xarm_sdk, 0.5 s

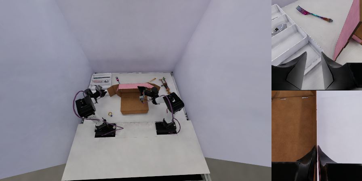R 367 -37 184, 38 93 -2, 8 -1 100, 3. L 390 346 96, 79 -57 -23, -60 -80 -6, 31. Camera -167 16 957, 54 -3 -84, -3 -100 1
right.set_servo_cartesian([367.2, -36.8, 184.2, 91.0, -4.5, 157.7])
right.set_gripper_position(26)
left.set_servo_cartesian([389.8, 346.0, 96.4, -165.7, -76.5, -50.9])
left.set_gripper_position(282)

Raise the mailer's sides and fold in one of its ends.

right.set_servo_cartesian([367.3, -36.8, 184.2, 91.0, -4.5, 157.7])
right.set_gripper_position(0)
left.set_servo_cartesian([383.2, 334.8, 86.6, -181.4, -75.7, -37.1])
left.set_gripper_position(295)
